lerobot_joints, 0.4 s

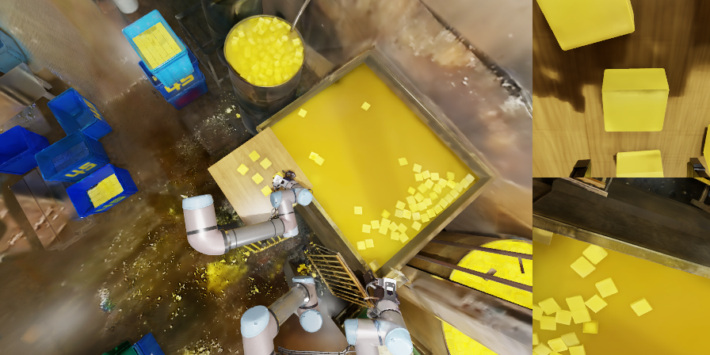R joints 44 -127 110 -94 -69 -40, 375 -409 1071, 49 0 -87, 2 100 1, 88. L joints 47 -75 102 -99 -56 -119, 548 225 810, 20 59 -79, -94 33 0, 66. Camera 323 160 2077, 13 9 -99, 57 -82 0
{"right_j1.pos": 44.1, "right_j2.pos": -126.9, "right_j3.pos": 110.2, "right_j4.pos": -94.2, "right_j5.pos": -69.5, "right_j6.pos": -40.0, "right_grip.pos": 100, "left_j1.pos": 46.9, "left_j2.pos": -75.5, "left_j3.pos": 102.0, "left_j4.pos": -98.8, "left_j5.pos": -55.9, "left_j6.pos": -118.7, "left_grip.pos": 75}

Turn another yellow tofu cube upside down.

{"right_j1.pos": 44.1, "right_j2.pos": -126.9, "right_j3.pos": 110.2, "right_j4.pos": -94.2, "right_j5.pos": -69.5, "right_j6.pos": -40.0, "right_grip.pos": 100, "left_j1.pos": 45.3, "left_j2.pos": -72.7, "left_j3.pos": 103.7, "left_j4.pos": -99.0, "left_j5.pos": -52.2, "left_j6.pos": -122.5, "left_grip.pos": 76}
